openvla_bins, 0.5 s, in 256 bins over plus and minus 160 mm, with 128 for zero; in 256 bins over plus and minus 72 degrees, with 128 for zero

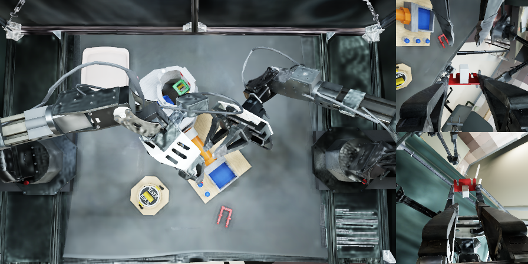R 30 39 553, -65 74 -16, 59 36 -72, 24. L -14 85 540, 47 56 68, 64 32 -70, 42. Camera 846, 2 -10 -99

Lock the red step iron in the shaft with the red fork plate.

123 134 127 127 127 130 103 128 128 128 128 128 128 0
